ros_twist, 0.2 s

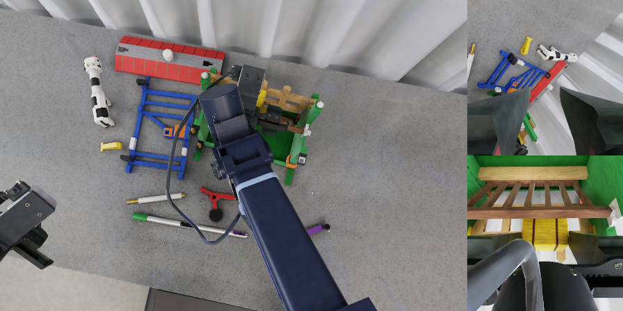R 555 -5 160, 70 -5 -71, 8 100 1, 62. L 289 316 258, 64 13 -76, 51 66 55, 34. Camera 311 -16 768, 21 3 -98, 18 -98 1

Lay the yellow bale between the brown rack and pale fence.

right_twist: {linear: {x: 0.006, y: 0.002, z: -0.017}, angular: {x: -0.04, y: -0.01, z: 0.00}}
right_gripper: {position: 0.021}
left_twist: {linear: {x: 0.000, y: 0.000, z: 0.000}, angular: {x: 0.00, y: 0.00, z: 0.00}}
left_gripper: {position: 0.034}
